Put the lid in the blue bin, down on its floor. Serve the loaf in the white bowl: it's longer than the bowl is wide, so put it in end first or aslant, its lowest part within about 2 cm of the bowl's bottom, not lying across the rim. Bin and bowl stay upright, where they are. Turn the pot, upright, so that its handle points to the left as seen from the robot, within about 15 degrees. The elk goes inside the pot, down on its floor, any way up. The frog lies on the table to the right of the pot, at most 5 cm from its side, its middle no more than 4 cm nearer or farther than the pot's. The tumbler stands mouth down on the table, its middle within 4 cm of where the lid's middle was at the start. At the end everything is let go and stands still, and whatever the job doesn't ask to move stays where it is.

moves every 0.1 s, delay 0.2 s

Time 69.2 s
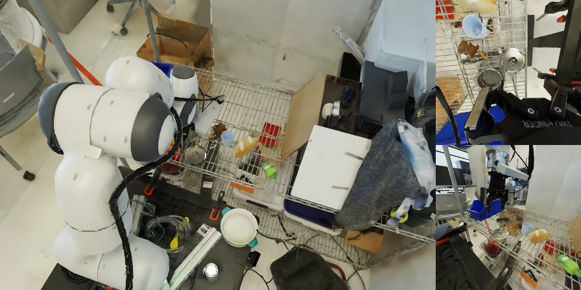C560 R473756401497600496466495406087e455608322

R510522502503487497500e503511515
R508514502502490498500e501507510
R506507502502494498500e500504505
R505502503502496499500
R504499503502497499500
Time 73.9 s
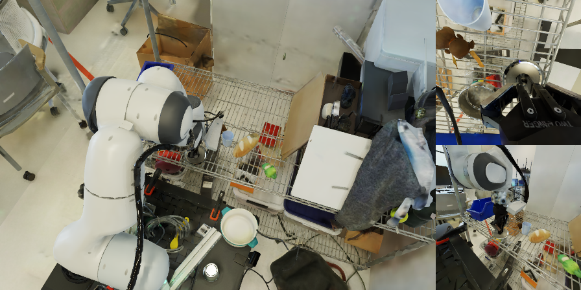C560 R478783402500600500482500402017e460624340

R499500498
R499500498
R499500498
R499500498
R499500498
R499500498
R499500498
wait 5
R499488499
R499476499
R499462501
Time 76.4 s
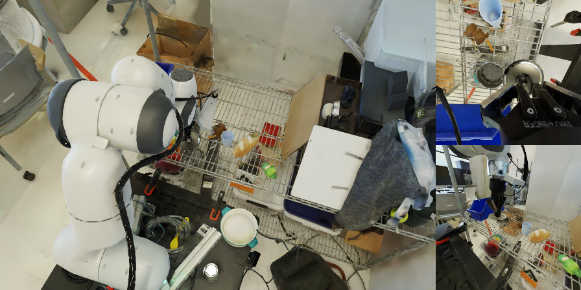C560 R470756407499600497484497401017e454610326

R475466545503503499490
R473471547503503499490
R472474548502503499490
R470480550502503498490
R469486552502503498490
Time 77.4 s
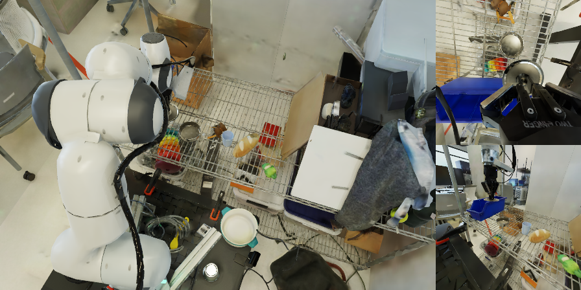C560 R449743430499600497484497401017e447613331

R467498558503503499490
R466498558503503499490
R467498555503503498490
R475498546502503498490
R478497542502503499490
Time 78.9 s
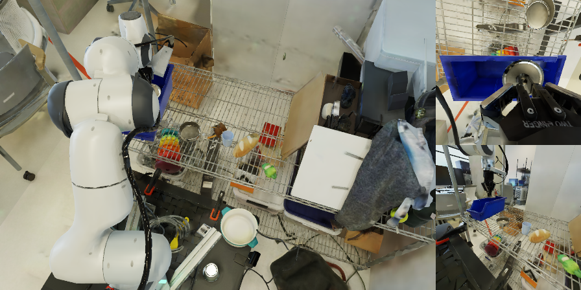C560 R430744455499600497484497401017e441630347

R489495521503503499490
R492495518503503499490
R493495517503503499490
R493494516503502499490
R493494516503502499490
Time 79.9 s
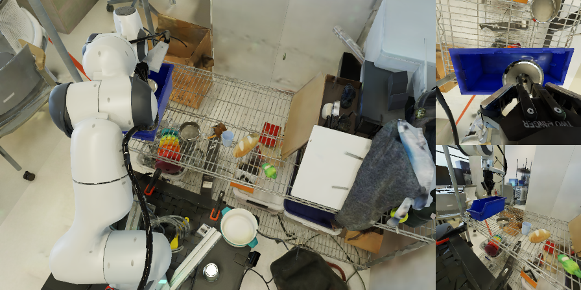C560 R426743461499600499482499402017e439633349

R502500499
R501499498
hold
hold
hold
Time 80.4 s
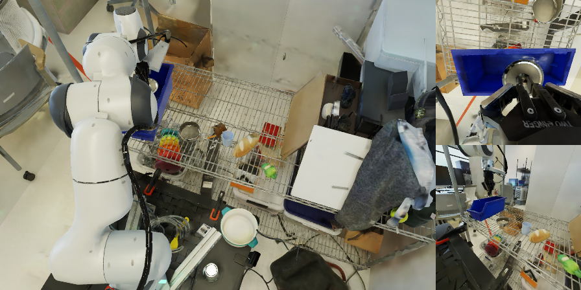C560 R426743461500600499481499402017e439635350

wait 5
R502509498
R504518498
R504532498
R502543499
R501550502
R500553504
R500553505
R499552506
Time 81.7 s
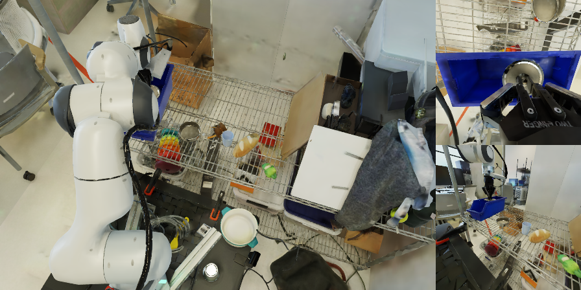C560 R427755459500600497481497402017e439639352

R499548507503500500490
R499542509503500500490
R499535510503500500490
R499524511503500500490
R499520512503500500490
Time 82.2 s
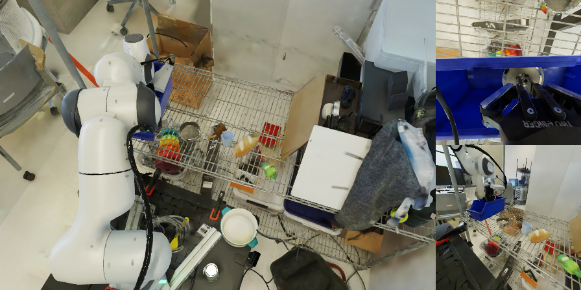C560 R428771457500600496481497402017e439646356

R499518512503500500490
R500517511503500500490
R500518511503500500490
R500515510503500500490
R500514510503500500490
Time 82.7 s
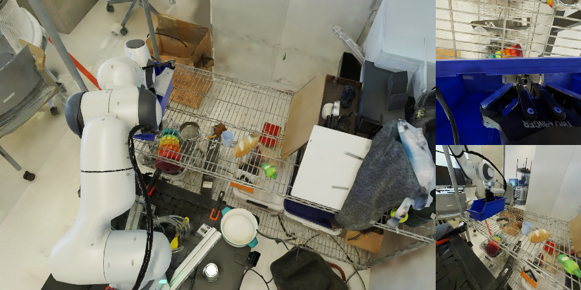C560 R427776458500600496481497402017e438650357

R500514510503500500490
R500515510503500500490
R500513510503500500490
R500512510503500500490
R500510510503500500490
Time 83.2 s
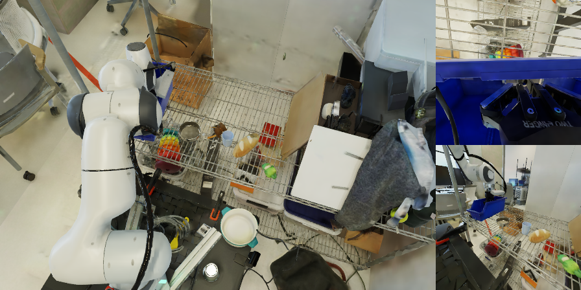C560 R427779458500600496481497402017e438652358

R500509509503500500490
R500508509503500500490
R500507509503500500517
R500507509503500500517
R500506509503500500517
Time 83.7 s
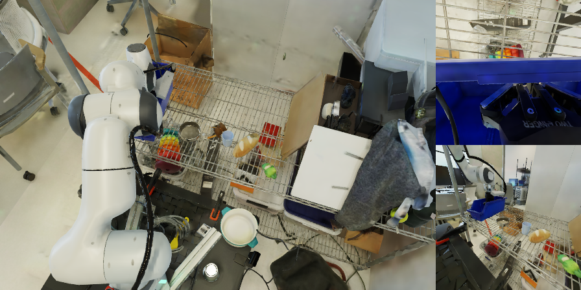C560 R427780458500600496481497402017e438653358

R500506507503500500510
R500505505
R500503503
hold
hold
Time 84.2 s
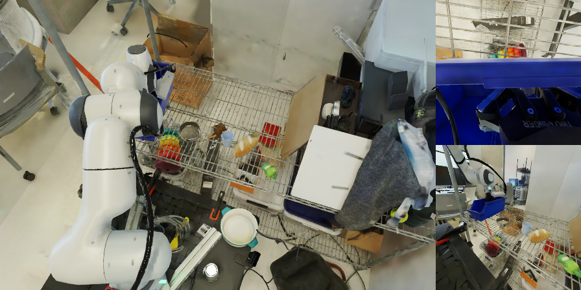C560 R427782460500600499481500402034e438655359

hold
hold
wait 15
R500487498
R500475498
R500461498
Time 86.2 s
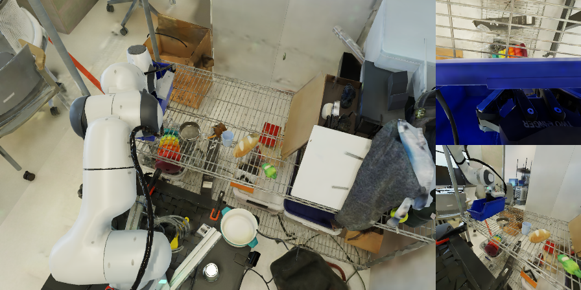C560 R427782461500600500481500402034e438654358

R500451495
R500447492
R500446490
R499448489
R499449489
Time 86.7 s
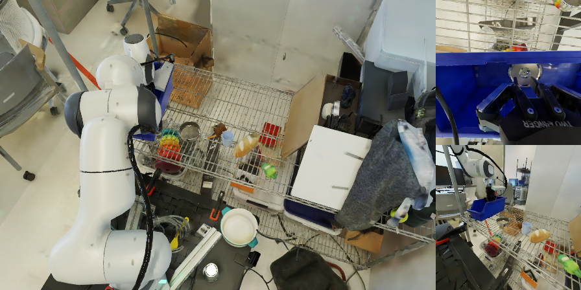C560 R428767463501600502481502402034e438647356

R499450488
R499451488
R509458484497506502540
R518465479497512502540
R530481474497519503540
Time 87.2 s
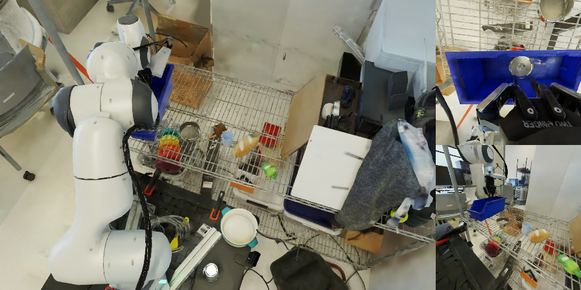C560 R428748463502600501480502402036e439637351

R537494471497523503535
R540503469497525504527
R540507469498526504517
R538508472499526504508
R537507473499526504500
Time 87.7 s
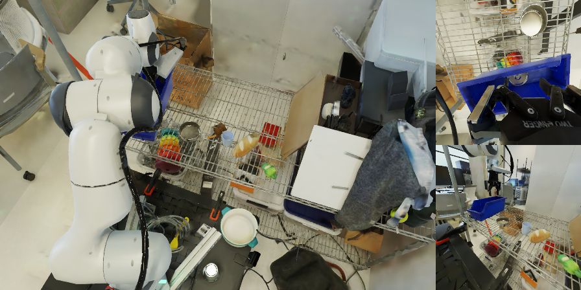C560 R443745455502600497455499411082e442630347

R536506473500526504500
R536505474500526504500
R536505474501527504500
R536505475501527504500
R536505475501527504500
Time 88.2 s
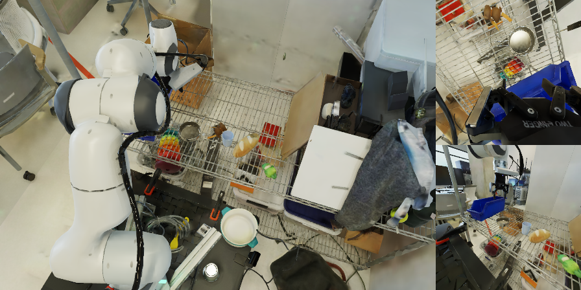C560 R459748446500600495428497431081e446626344

R536505475501526504500
R536505476501526505500
R536505476501526504500
R537505477502526504500
R537505477502527504500
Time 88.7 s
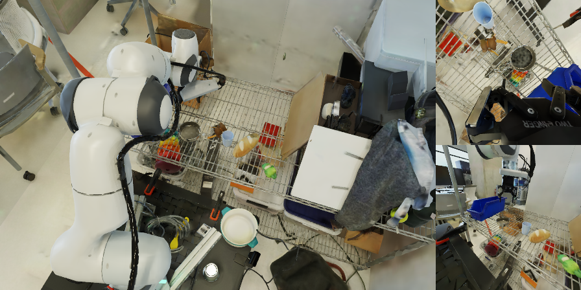C560 R475751438497600495409495458081e451624342

R536505478502527504500
R536505478502527504500
R536506478502526504500
R536506479502526504500
R537506479502526504500
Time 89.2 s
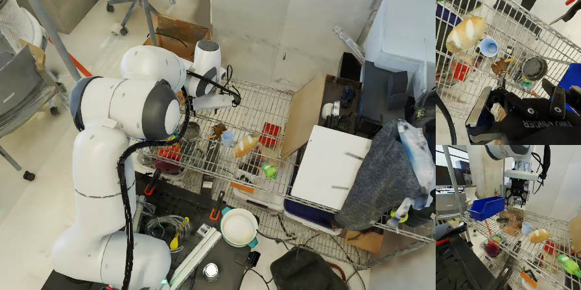C560 R491754430493600497401493490081e455622340

R537506479502527503500
R537506480503527503500
R537507480503527503500
R537507480503526503500
R538508480503526503500
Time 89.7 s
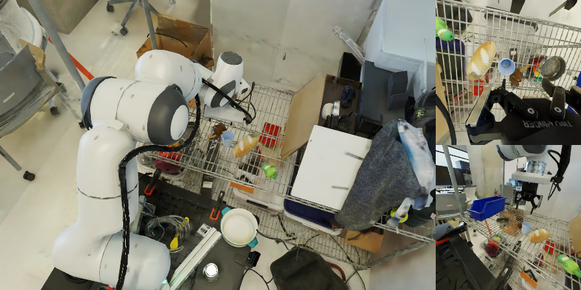C560 R506756421491600500403491523081e460622339

R539509481503526503500
R537509483503525503500
R527509489502519502500
R523509492502516501500
R520510494502514501500
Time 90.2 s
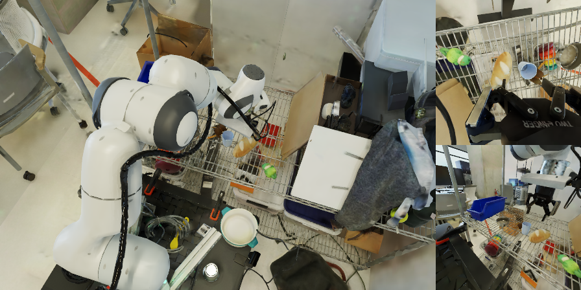C560 R521758413490599505415489552081e465622337

R518510495502513501500
R518510495502512501500
R515509497502510501500
R513508498502508501500
R511507499502507501500
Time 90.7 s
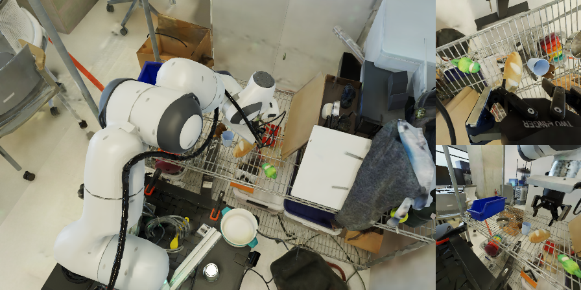C560 R527759410490599507424488564081e467623337

R511507500502507501500
R511507500502507501500
R511507500502506501500
R510507501502505501500
R508507502502503501500
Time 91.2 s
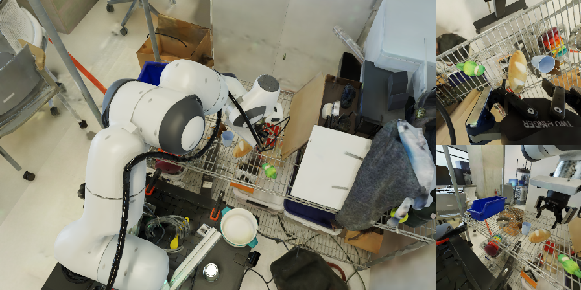C560 R530760408490599508429488569081e468624337

R506506504502502500500
R504506505
R503506505
R503506505
R502506505
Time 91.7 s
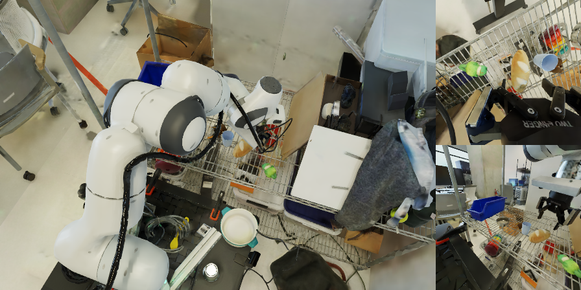C560 R532760407490599508431487571081e469624337

R502504504
R501502504
R501500504
R501499503
hold
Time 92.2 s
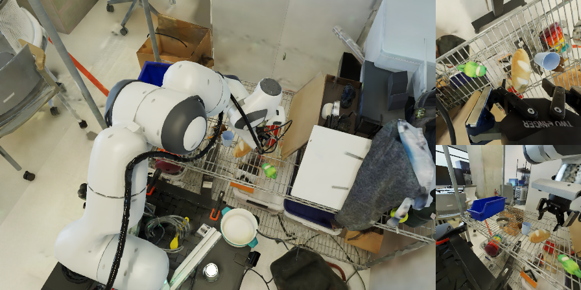C560 R532762408491599509432487572081e469625337

hold
hold
hold
hold
hold
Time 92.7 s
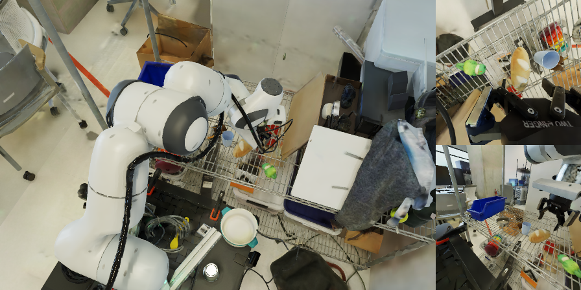C560 R533761409491599510431486571081e470625338

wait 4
R498511501
R497523503500499501500
R496536505
R499544508500498500500
R501546508
R502544509
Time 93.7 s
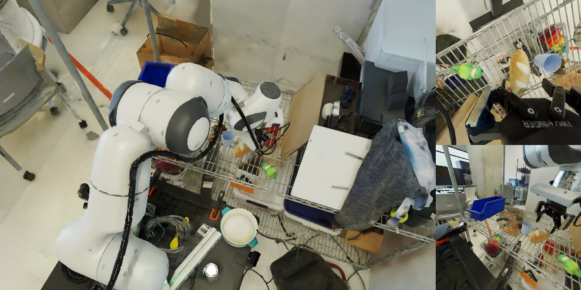C560 R530768409488599509430485570081e471629340

R503535509
R504526508
R505515507
R506507506
R506502505
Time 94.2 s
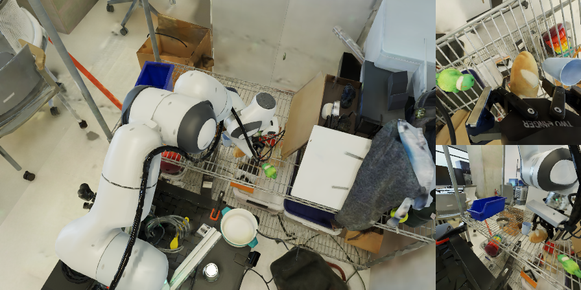C560 R529782410488599508430486570081e473637344

R505500505
R504500504
R503500504
R503501503
R502501502
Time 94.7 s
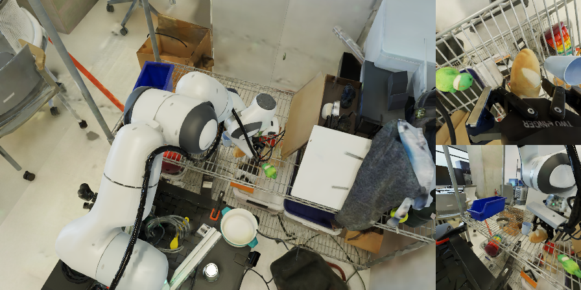C560 R530782411489599509430486570081e474638345

R501501501500500499460
R501500500500500499460
R500500500500500500460
R500500499500500500460
R500500499500500500460
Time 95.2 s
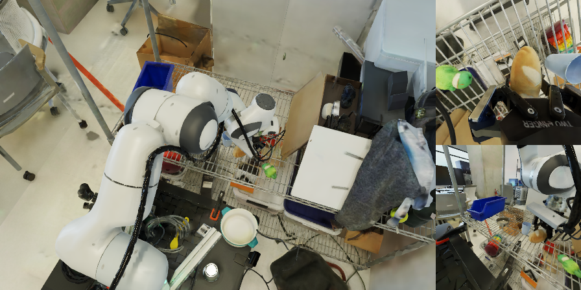C560 R530782411490599510430486570059e474639345

R499500499500500500460
R499500499500500500460
R499500499500500500460
hold
hold
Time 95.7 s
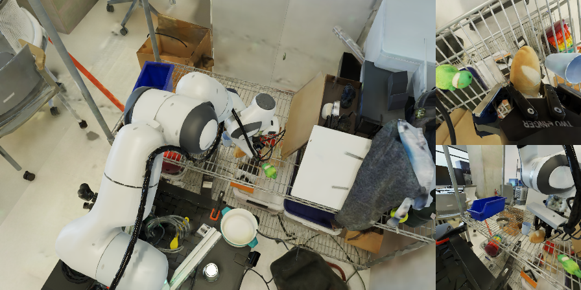C560 R530782412490599510430486570052e474638345

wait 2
R500493498
R500487498
R500476498
R501466497
R501461495
R499459491
R496468488
R494478487497499501490
R493486487496499501490
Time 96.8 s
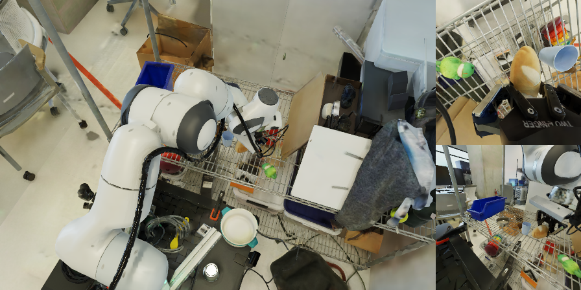C560 R533773414491599513430484570052e473635343

R493491488496499501490
R493492489496499501490
R494492490496499500490
R495492492497500500490
R496493494
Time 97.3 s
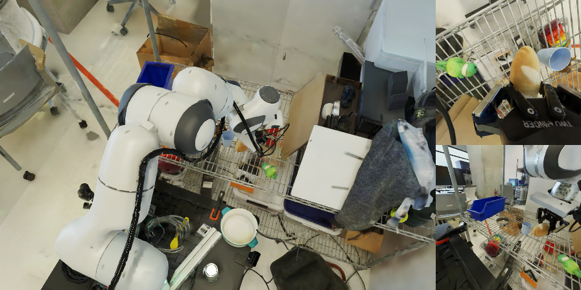C560 R532772412490599512429485569052e473632341

R497495497
R499498498
hold
R501502501
R501502501
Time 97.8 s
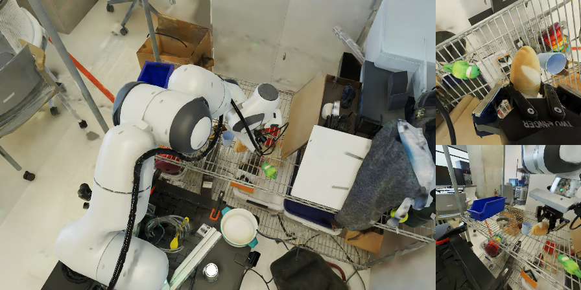C560 R531769410490599510429486569052e471630341

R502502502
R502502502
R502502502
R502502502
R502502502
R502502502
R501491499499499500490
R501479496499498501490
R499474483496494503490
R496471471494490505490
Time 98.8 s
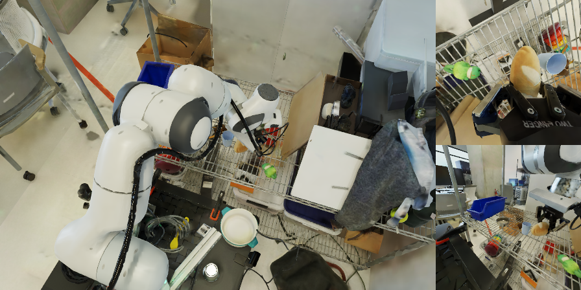C560 R531769410490599509429487569052e471629340

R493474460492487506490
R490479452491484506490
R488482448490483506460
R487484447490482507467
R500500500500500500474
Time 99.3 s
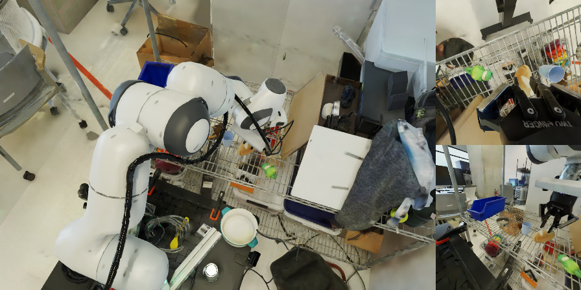C560 R531762397484599496421490561026e471625337

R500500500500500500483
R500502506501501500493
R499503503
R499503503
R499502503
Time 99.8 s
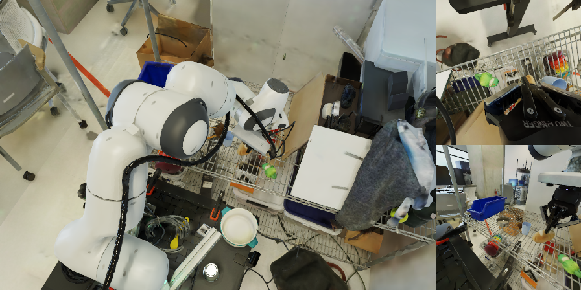C560 R530760392483598491419491558000e470623335

R499502503
R499502503
R501503515504503499540
R502503526507506498540
R503503526507506498540
R503503529508507497540
R504504528508508497540
R504504528508508497540
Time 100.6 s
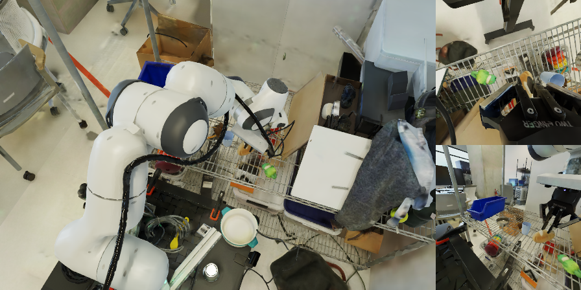C560 R531761397484599496422490561030e470624336

R504504526507507497540
R504503522506506497534
R504503519506505498524
R503502518505505498515
R503502517505505498506
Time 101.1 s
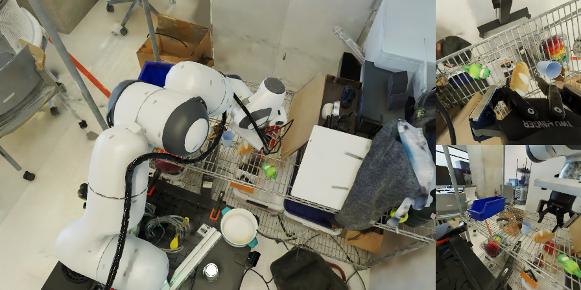C560 R531761404487599504426488566075e470625337

R503502517505505498500
R503502517505505498500
R503502513504504498500
R503502510503503499500
R503502508503502499500
